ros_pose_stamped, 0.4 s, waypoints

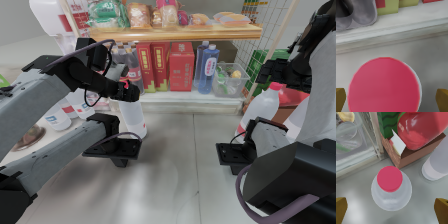R 137 -323 339, 63 -33 -70, -46 -89 0, 90. L 158 219 274, 68 -15 -71, -20 -98 1, 89. Camera -246 1 549, 74 9 -67, 8 -100 -4
right_pose: {position: {x: 0.1368, y: -0.3230, z: 0.3393}, orientation: {x: 0.896, y: -0.219, z: 0.375, w: 0.091}}
right_gripper: {position: 0.0895}
left_pose: {position: {x: 0.1585, y: 0.2188, z: 0.2743}, orientation: {x: 0.921, y: -0.090, z: 0.375, w: 0.045}}
left_gripper: {position: 0.0890}

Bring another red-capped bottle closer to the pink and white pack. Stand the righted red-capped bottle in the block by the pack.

right_pose: {position: {x: 0.1474, y: -0.3274, z: 0.2962}, orientation: {x: 0.896, y: -0.217, z: 0.376, w: 0.090}}
right_gripper: {position: 0.0892}
left_pose: {position: {x: 0.1586, y: 0.2218, z: 0.2537}, orientation: {x: 0.922, y: -0.084, z: 0.377, w: 0.032}}
